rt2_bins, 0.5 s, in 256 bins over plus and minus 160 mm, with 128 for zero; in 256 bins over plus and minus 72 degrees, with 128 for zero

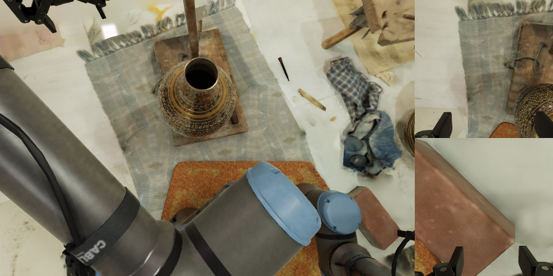R -160 -514 98, 3 24 -97, -38 -89 -24, 61. L 512 349 481, -1 0 -100, 18 -98 0, 88. Camera 196 208 932, 12 -12 -99, -19 -98 10

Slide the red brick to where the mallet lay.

0 97 138 129 125 103 191 79 128 128 128 128 128 128 0
